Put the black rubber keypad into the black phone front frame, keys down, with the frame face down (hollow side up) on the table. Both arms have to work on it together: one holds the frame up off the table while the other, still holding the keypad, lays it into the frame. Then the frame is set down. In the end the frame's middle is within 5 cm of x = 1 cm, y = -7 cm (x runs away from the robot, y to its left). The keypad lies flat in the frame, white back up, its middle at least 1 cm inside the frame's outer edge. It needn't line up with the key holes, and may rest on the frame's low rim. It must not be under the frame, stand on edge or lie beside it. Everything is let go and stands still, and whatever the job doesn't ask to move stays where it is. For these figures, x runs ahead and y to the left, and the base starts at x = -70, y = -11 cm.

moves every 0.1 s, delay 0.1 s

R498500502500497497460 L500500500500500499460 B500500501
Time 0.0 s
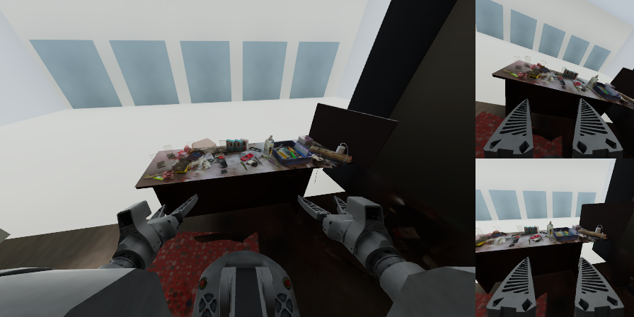C534 R574604337502535594600502497119e551566174 L446607338504537593594468509119e455565174 E500533

R497500504500493494460 L500499500499501498460
R495500507499488490460 L501498499498502495460e484504501
R492500510499486487485 L502496500498503493460e479506502
R490498512500485487494 L503497500498504492460
R491498511500484486500 L503496501498503491478
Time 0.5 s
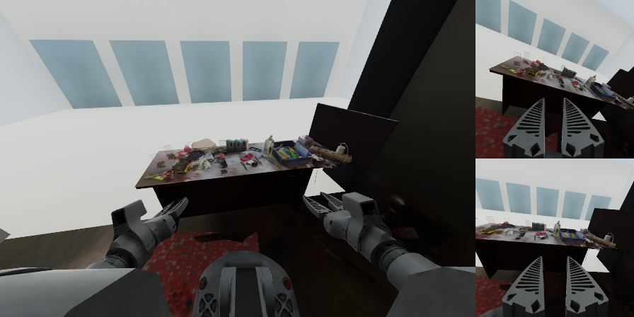C534 R571603340490537593598485516059e563572178 L446607337510540591591460507027e450568175 E500533

R493499511500484486500 L503495501498503490494e487514509
R493499511500484486500 L503495501498504490500e478513509
R493499511500485487500 L502498501497504492500
R492499511500485486500 L502497501497504491500
R493500511500485486500e548505527 L503496501498504491500e473508509
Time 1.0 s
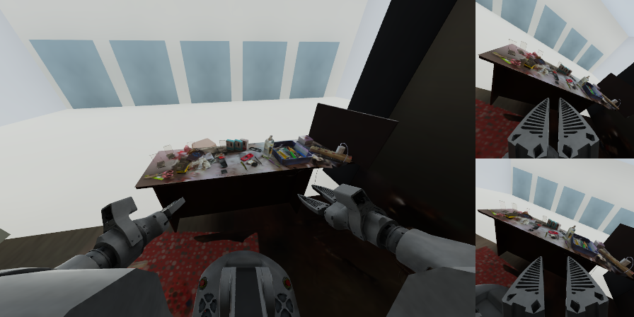C534 R567603345474542587583464542059e583579187 L446605336523542588584445505022e443574180 E500533

R493499511499484486500e549502529 L502497502498504491500e464499505
R491499511499484487500 L499499500497504492500
R491498511500484487500 L500498499497504492500
R492498511500484486500 L501498500497504492500
R492497512500484486500 L501498500497503491500e469491504
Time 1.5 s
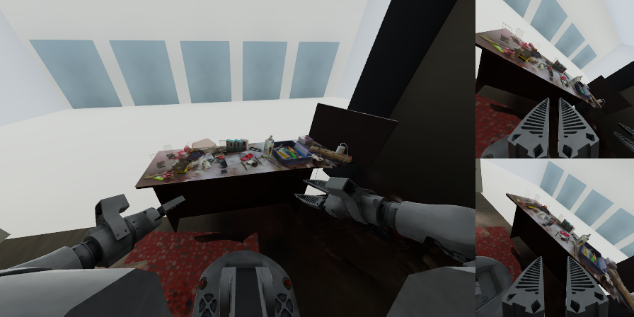C534 R564604350463550578561450561059e602580200 L447603336534542584575434503022e431576184 E500533

R493497512501485486500 L501498499497503491500e468486502
R494496512501484486500 L499500498496503492500
R494496511501484486500 L498500499497504492500
R494496512501484486500 L499499499497504491500
R493496512501484485500 L501497499497504491500
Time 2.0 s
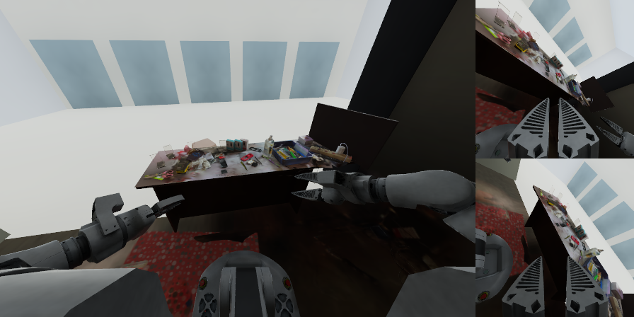C534 R560603354456560566529440574059e619574218 L447602336545540580563422503022e418572187 E500533

R494495513501485485500 L500498499497503492500e476487506
R494495512500484486500 L500498499497503492500e477486507
R493497511500484486500 L500498498497504491500
R491496510500484486500 L500498498497504490500
R491496509500484487500 L501498498497504491500
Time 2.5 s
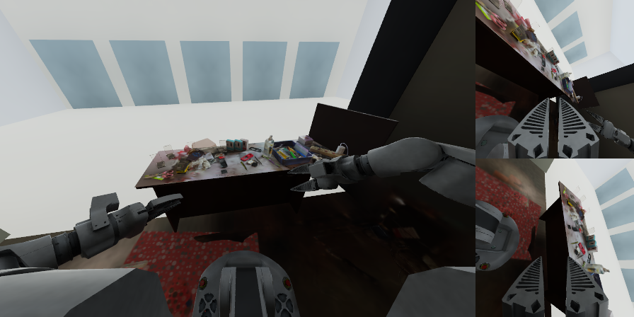C534 R556602360456573552489438578059e630561240 L447601335557535574548413504022e406566191 E500533

R492494509500484487500e508466540 L502497499497504491500
R492494509500484486500e506460541 L502496499497504491500e480487511
R493488512501484486500 L502497499497504491500e480485511
R494486513502484486500 L501498498496504491500
R493475516504482485500e487521555 L500498498497503491500
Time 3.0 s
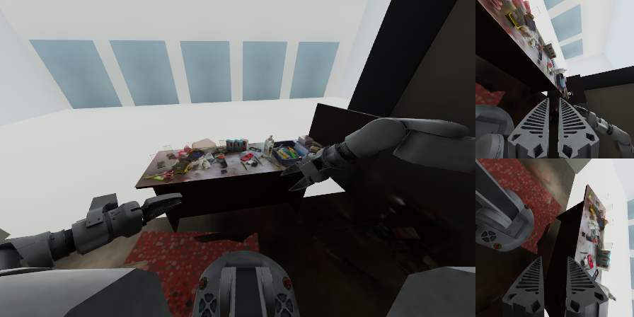C534 R553606361460583539462446575059e633549256 L448599335566530569536407506022e399562197 E500533

R491468518505479482500e480527565 L501498498497504491500
R487464514505476481500e483507565 L501496499497504490500e483488515
R487463510505475481500e488480560 L501495499497504491500e482485516
R494463507505475480500e495457550 L500498498497503492500
R501465504505476480500e498443540 L501498498497503492500
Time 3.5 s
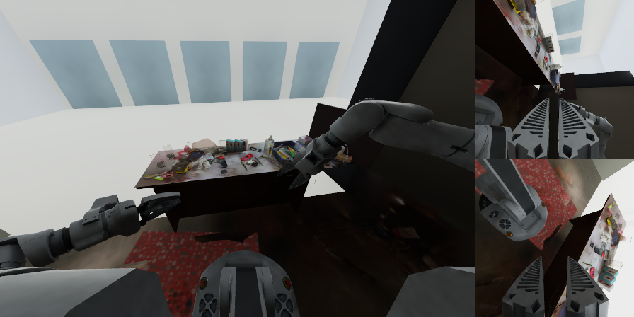C534 R549603360467590528435457563059e629551273 L448598334574522564520403510022e391557204 E500533

R506466502506476479500e499435533 L501497499498502494500
R510467499506476478500e498428528 L500497500499502496500e490488509
R512467497505476478500e495425524 L501497499e492486506
R513468497505476478500e493426521 L500503499
R514471500506481482500e494438514 L500504499
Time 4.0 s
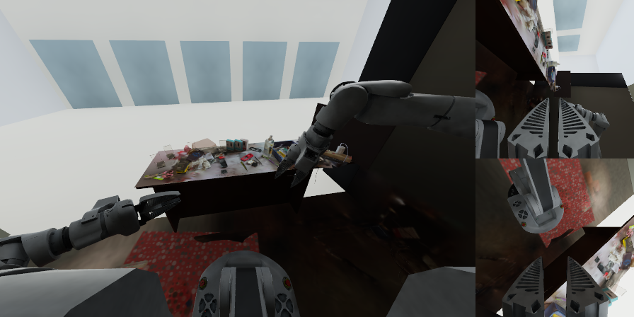C534 R548599356481596520412475539059e628533284 L448596333578517561513402512022e387554208 E500533

R514473503506484484500e493447511
R509475506506488488500e493460509 Le496490501
R503482505504491492500 Le495488502
R502491500502492494500
R502495497500493494500
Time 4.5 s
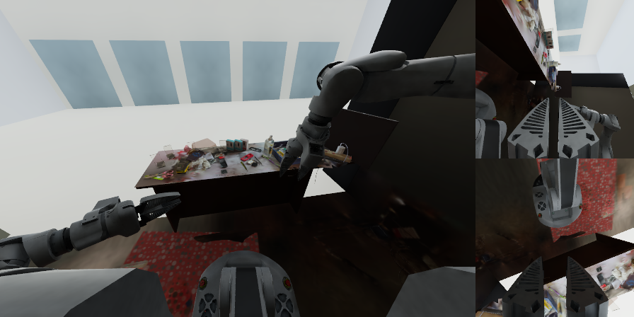C534 R552592355495598522402491519059e625516289 L448597333577518561513402512022e386551208 E500533

R503496496500493493500e493479505
R501495497500494495500
R499495500501497498500 Le497491501
Le497492501
hold
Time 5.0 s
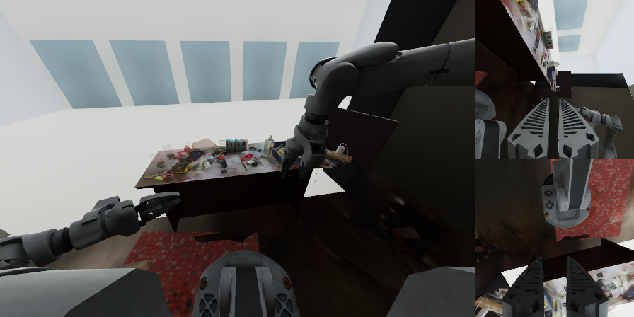C534 R553591354501598522401498512059e623510291 L448597333577518561513402512022e386550209 E500533

hold
hold
B505500502
B510500504
B515500505
B519499506
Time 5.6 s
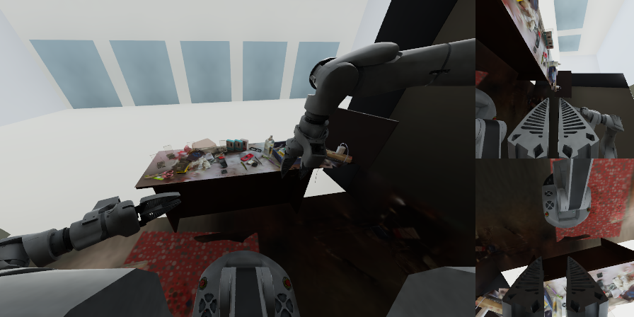C534 R552591354501598522401498512059e623510293 L448597334577518561513402512022e386549210 E500533

B521499506
B521499507
B522499507
B522499506
B522499506
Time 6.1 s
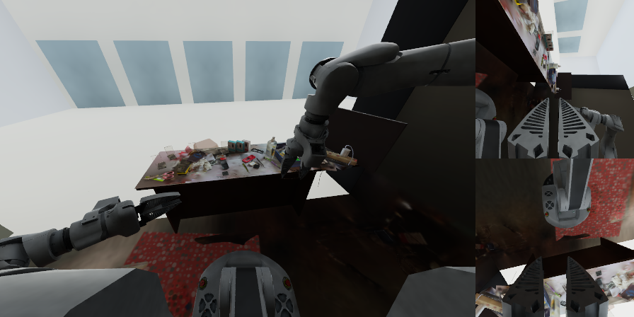C533 R550589352500598522401498511059e622508291 L446594331577518561513402512022e385547206 E500533

B522499506
B522499507
B522499507
B522499507
B521499506
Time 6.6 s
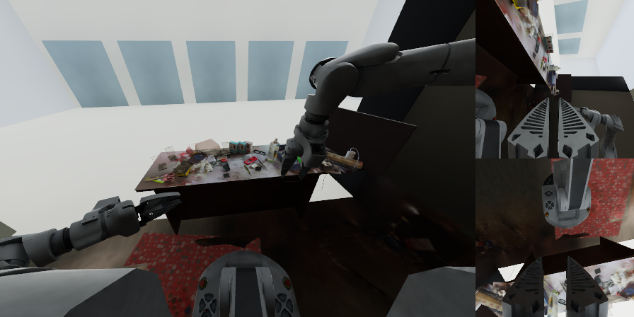C533 R551592355501598522401498512059e623511293 L447597334577518561513402512022e386550209 E500533

B521499506
B521500506
B522500506
B522500506
B522500507
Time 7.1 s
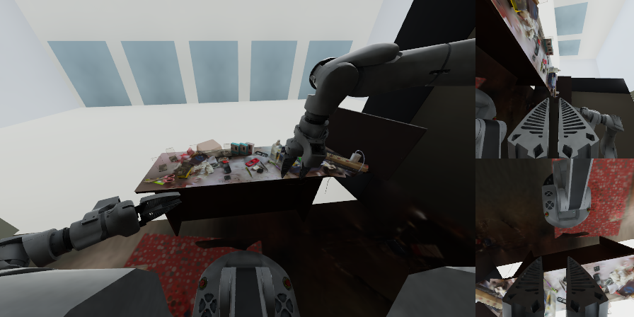C533 R550590354500598522401498511059e622509293 L446595332577518562513402512022e385547207 E500533

B522500507
B522500507
B522500506
B522500506
B522501506
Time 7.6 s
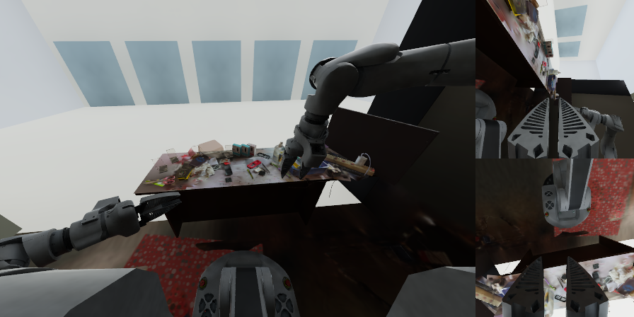C533 R551592355500598522401498511059e622511293 L447598334577518561513402512022e386550209 E500533

B522501506
B521501507
B521501507
B521501507
B522501506
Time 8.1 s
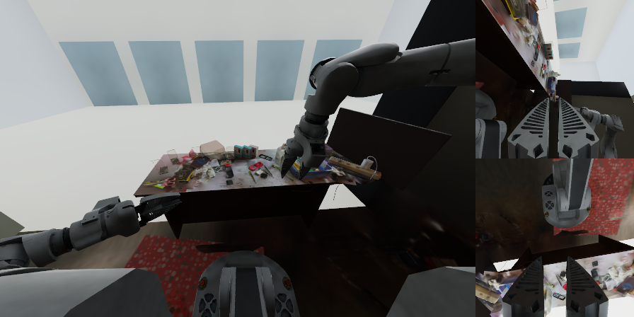C533 R553586355501598522401498512059e624505293 L448592335577518561513402512022e386544211 E500533

B522501506
B522501506
B522501506
B522501507
B522501507
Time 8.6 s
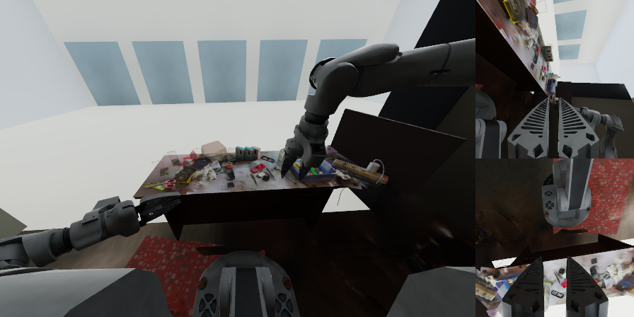C533 R555591356500598522401498511059e626510294 L450597335577518562513402512022e389549210 E500533

B522500507
B522500506
B522500506
B522501506
B522501506
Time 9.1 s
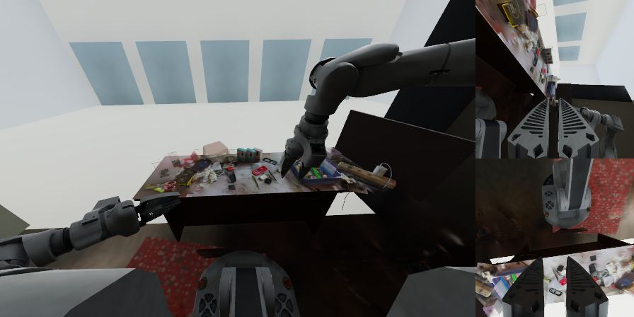C533 R554589355501598522401498513059e624508292 L449595335578518560513402512022e386547211 E500533

B522501507
B522501507
B522501507
B521501506
B521501506
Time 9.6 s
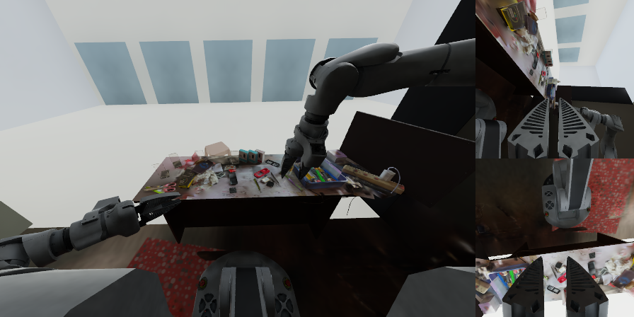C533 R550592358500598522401498510059e622511297 L446598335576518562513402512022e386550209 E500533

B521501506
B522501506
B522500506
B522500507
B522500507
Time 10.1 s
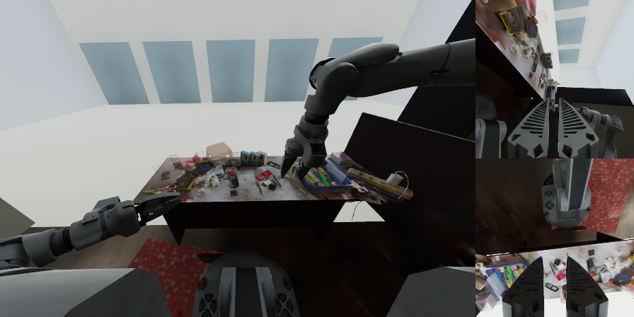C533 R553587356501598522401498513059e624506293 L448593336578518560513402512022e386545211 E500533

B522501506
B522501506
B522501506
B522501507
B522501507
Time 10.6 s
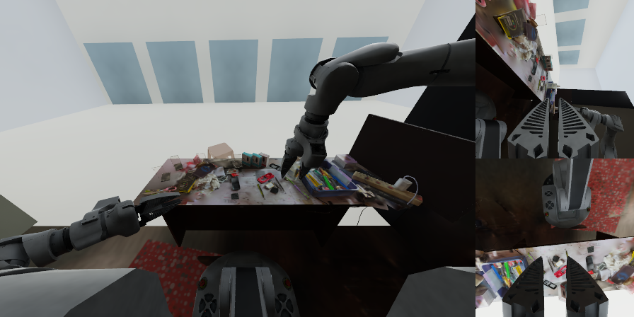C533 R549589352500598522401498511059e621508291 L445595330576518562513402512022e385547205 E500533

B522501507
B522501506
B522500506
B522500506
B522500506
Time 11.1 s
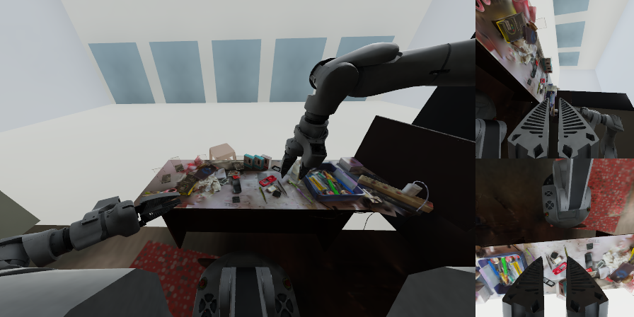C533 R549587354501598522401498512059e620506292 L444592333577518561513402512022e382545209 E500533

B522501507
B522501507
B522501507
B522501506
B522500506
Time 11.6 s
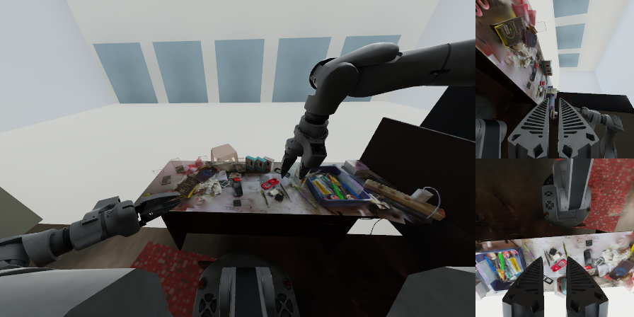C533 R552590355500598522401498511059e624509294 L448595333576518562513402512022e388548208 E500533

B522500506
B522500506
B522501507
B522501507
B522501506
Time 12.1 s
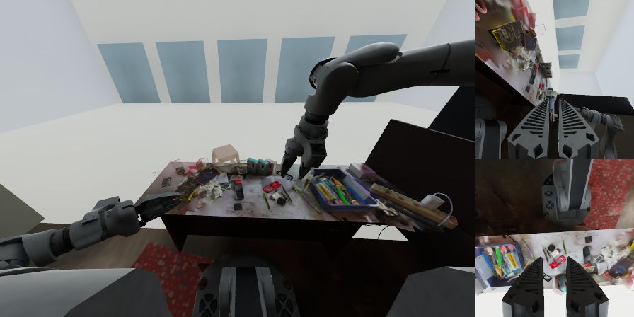C532 R550593358501598522401498512059e621512295 L445598337577518561513402512022e383550213 E500533

B522501506
B522501506
B522500507
B522500507
B522500507
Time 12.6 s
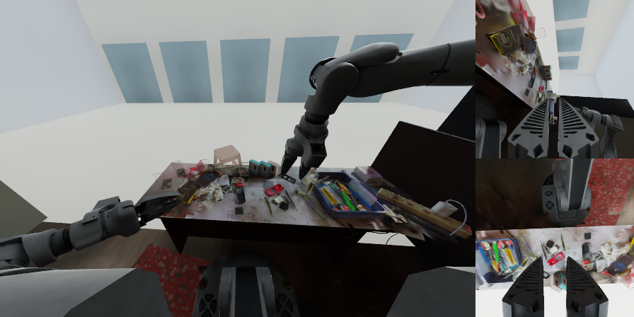C533 R552587355500598522401498510059e624506294 L447592332576518562513402512022e388545207 E500533

B522500506
B522501506
B522501506
B522501506
B522501506
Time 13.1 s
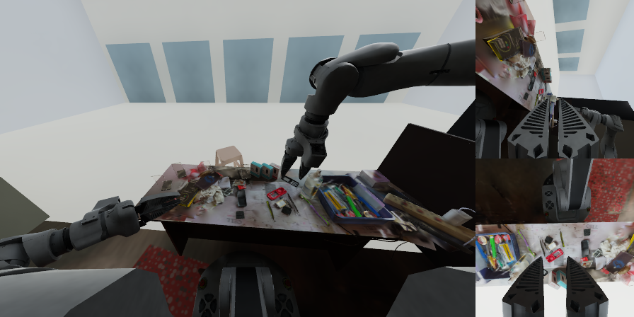C534 R557595355500598522401498510059e629514294 L453600332576518563513402512022e394553206 E500533

B522501507
B522500507
B522500507
B522500507
B522500506
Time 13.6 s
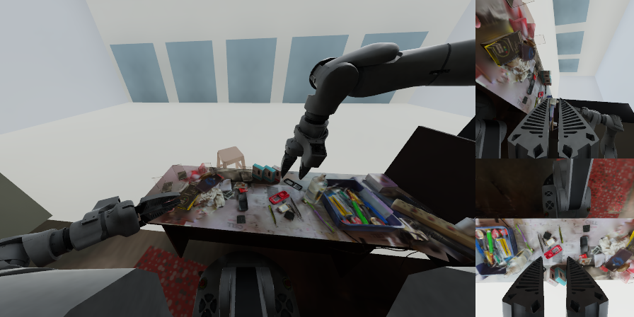C533 R551589355501598522401498512059e622508293 L446594333577518561513402512022e385547209 E500533

B522501506
B522501506
B522501506
B522501506
B522500507
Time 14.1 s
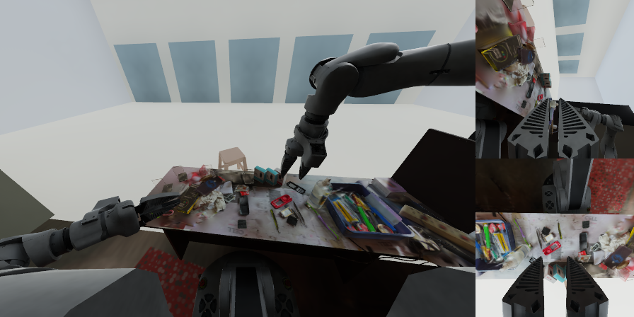C533 R553590356500598522401498511059e624509295 L448595334576518562513402512022e388547208 E500533

B522500507
B522500507
B522500506
B522501506
B522501506
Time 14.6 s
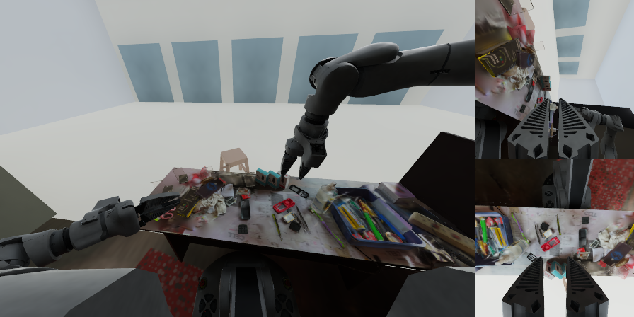C533 R550590355501598522401498512059e621509292 L445595334577518561513402512022e383548210 E500533

B522501506
B522501507
B522500507
B522500507
B522500506
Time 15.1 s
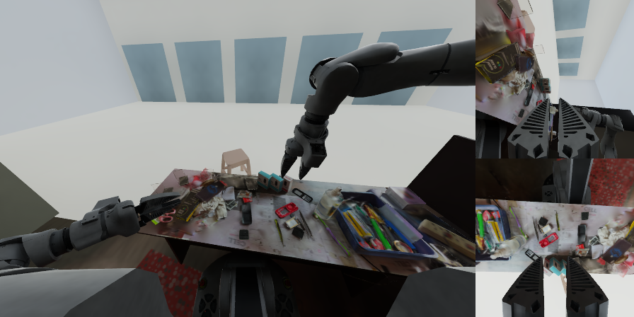C533 R551592355501598522401498512059e622511293 L446597334577518561513402512022e385550209 E500533

B517500504
B512501502
B507501501
hold
hold
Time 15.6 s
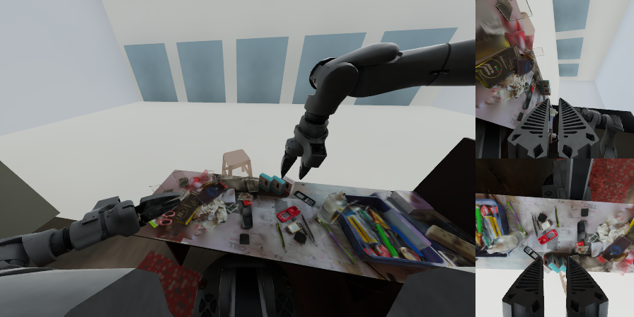C533 R551590354500598522401498511059e622509293 L447596332576518562513402512022e387548206 E500533

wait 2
R491504495499500500500
R482508490498499500500
R474512483497499501500
R471514481497499501500e486482513
R472513482497498500500e483478513
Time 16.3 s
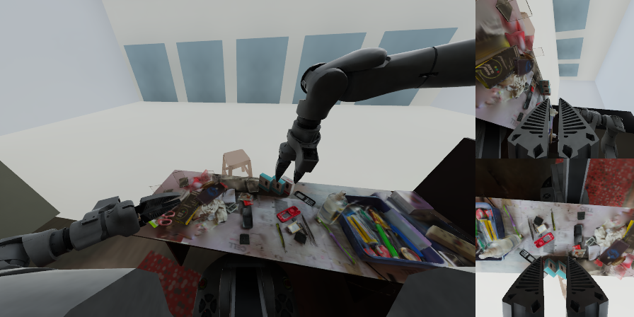C533 R544594349500598519401498510059e620507296 L447596332576518562513402512022e387548206 E500533

R472509485498498499500
R471512483497499499500
R473514482496499500500
R471514482496498500500e475481515
R470514481496498500500e471478516
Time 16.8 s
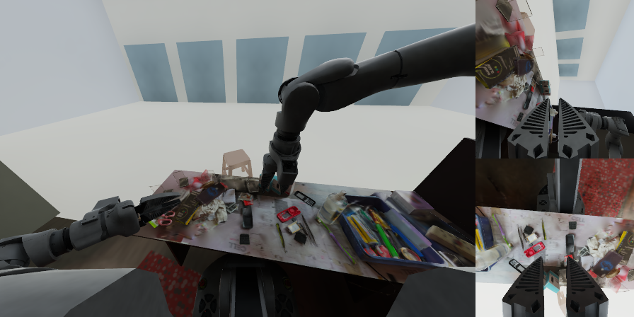C533 R530600341499599514400498508059e611501304 L447596332576518562513402512022e387548206 E500533

R474510486
R475514485498499499500
R472518481496499499500
R473518482496499500500e470495515
R476522485496499500500e472497513
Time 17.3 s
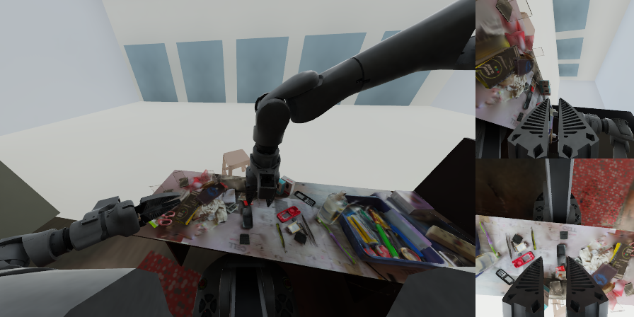C533 R516607333499600509400499506059e597496312 L447596332576518562513402512022e387548206 E500533

R480526488497499499500
R482527487497499499500
R486531487496499500500
R488534490496499500500
R492534494497499499500
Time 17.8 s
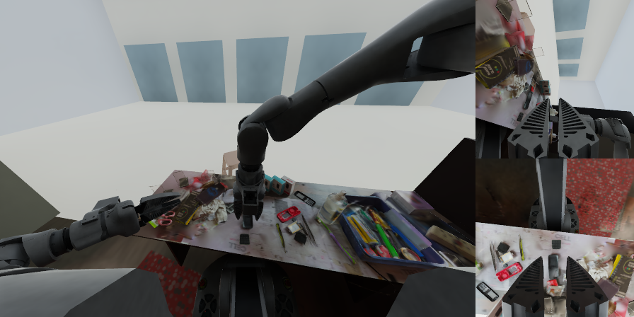C533 R507620328499600504400499505059e586500318 L447596332576518562513402512022e387548206 E500533

R495532496
R498530498499499500500
R499526498
R499521499
R499516499
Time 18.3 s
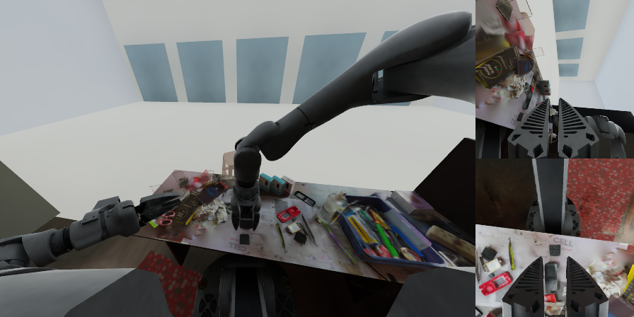C533 R505634326500600501400500504059e582508322 L447596332576518562513402512022e387548206 E500533

R500513500
R500511500
R500509500e500511501
R500508500e501511501
R499507500
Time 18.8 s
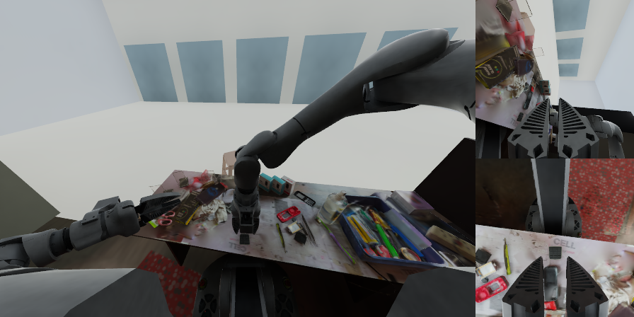C533 R505640326500600501400500503059e581512323 L447596332576518562513402512022e387548206 E500533

R498506501
R498506501
R499505501
R500504501
R500502501
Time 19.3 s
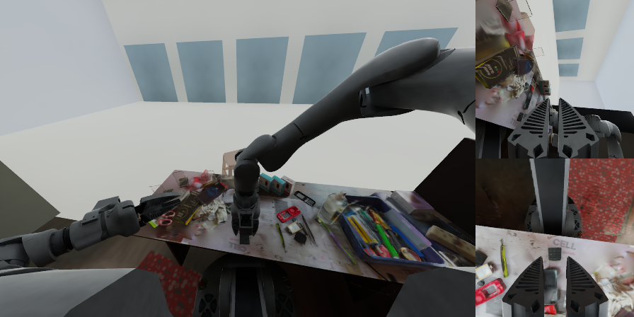C533 R505642326500600501400500504059e580515323 L447596332576518562513402512022e387548206 E500533

hold
hold
R500509501499500500500
R500514501
R500514499
R499512498
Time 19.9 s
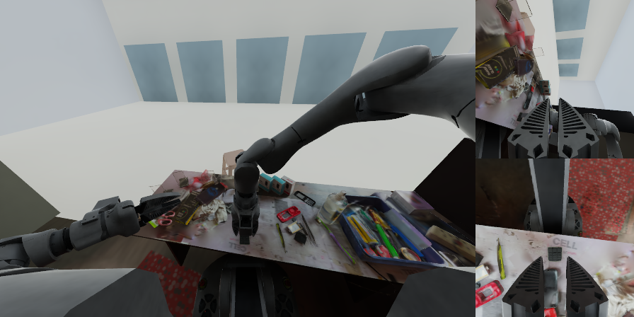C533 R505646327500600501400500504059e580517324 L447596332576518562513402512022e387548206 E500533

R500510498
R500508498
R500507499
R500505499
R500504500
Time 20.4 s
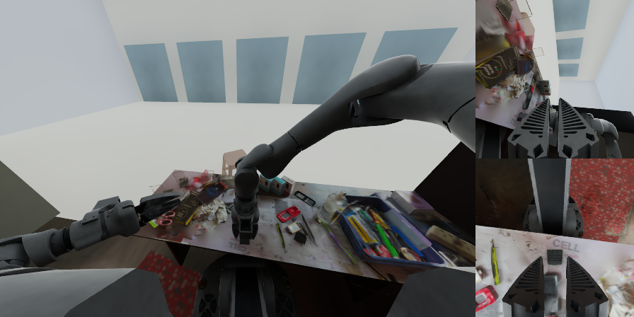C533 R505650326500600500400500504059e579520324 L447596332576518562513402512022e387548206 E500533

R500504500
R500504500
R500503500
R500503500
R500503500
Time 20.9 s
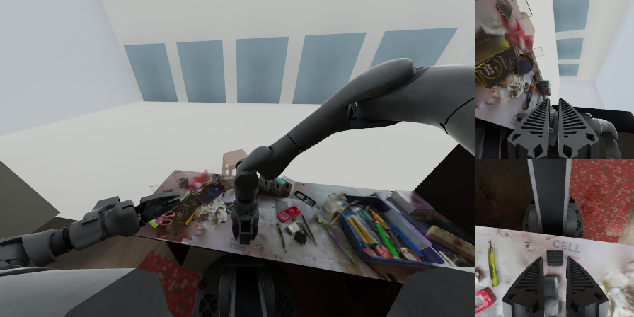C533 R505652326500600500400500504059e579521324 L447596332576518562513402512022e387548206 E500533

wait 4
R500502500
R500503500
R500503500
R500503500
R500503500
R500503500
R500503500
R500503500
R500503500
R500503500
R500503500
R500503500
R500503500
R500503500
R500503500
R500502500
R500501500
R500501500500500500495
R500501500500500500495
R500501500500500500493
R500499501500500500493
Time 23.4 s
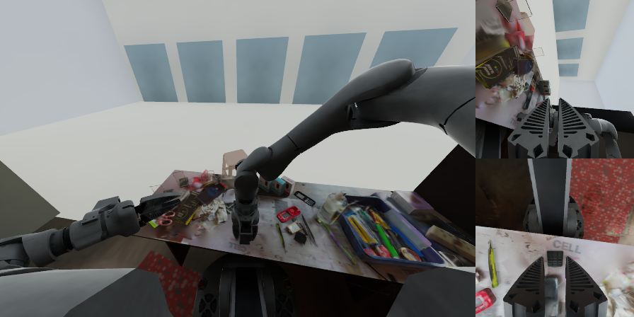C533 R505652326500600500400500503055e578521324 L447595332576518562513402512022e387548206 E500533

R500498501500500500495
R500500500500500500493 B500500500
R500500500500500500493
R500500500500500500493
R500500500500500500493
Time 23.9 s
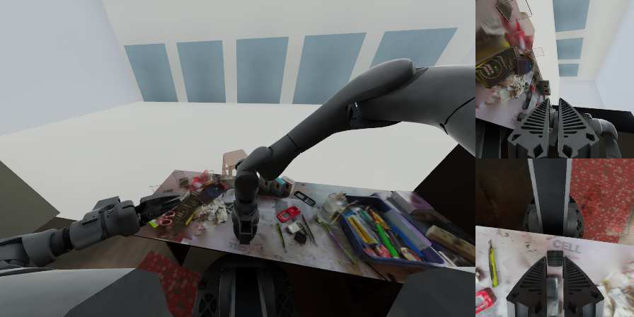C533 R505652326500600500400500503040e579521324 L447595332576518562513402512022e387548206 E500533

R500500500500500500493
R500500500500500500493
R500500500500500500495
R500500500500500500495
R500500500500500500507
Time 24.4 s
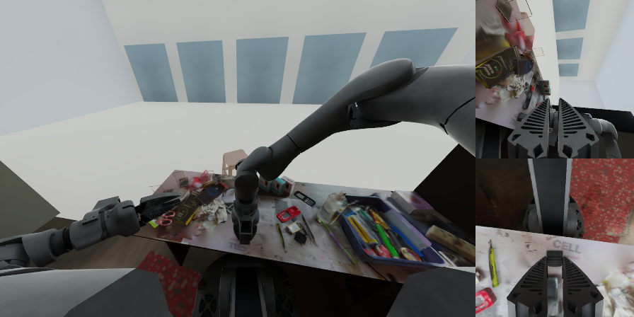C533 R505652326500600500400500503037e579521324 L447595332576518562513402512022e387548206 E500533

hold
hold
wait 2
R500489500
R500479500
R499468499500501500500
